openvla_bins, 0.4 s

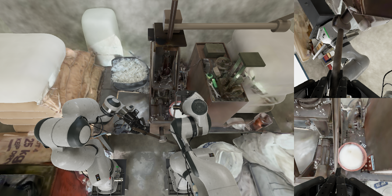R 222 61 1006, -1 6 100, 100 0 1, 1. L -10 233 1027, 75 64 -16, 63 -77 -14, 21. Camera 1266, 0 -54 -84

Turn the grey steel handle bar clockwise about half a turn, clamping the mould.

128 128 128 128 128 128 1 159 118 113 96 81 124 1
